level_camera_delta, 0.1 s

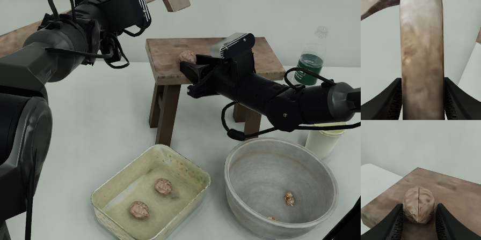R 89 510 709, -67 23 71, 73 -1 69, 30. L -70 409 707, 11 31 94, 44 84 -33, 38. Camera 718, 9 68 73, 99 -13 0

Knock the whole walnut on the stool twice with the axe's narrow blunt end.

R500500500500500500488 L481516511486490482462
